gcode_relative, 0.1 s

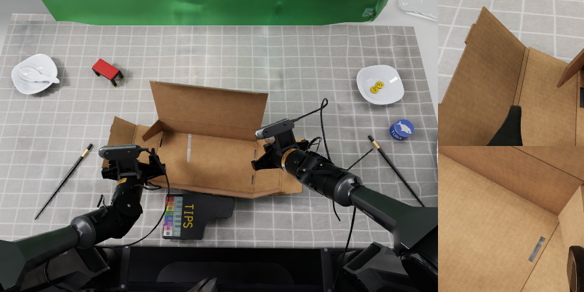R 282 -107 62, 50 29 -82, 42 -91 -6, 3. L 257 220 78, 78 7 -62, 8 -100 -2, 63. Camera 2 2 856, 34 2 -94, 2 -100 -2

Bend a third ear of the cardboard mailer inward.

T1 G91 G1 X-0.5 Y-0.3 Z-0.7 A-0.3 B-0.7 C-0.1 S0.0
T2 G91 G1 X0.0 Y0.0 Z0.0 A0.0 B0.0 C0.0 S63.6
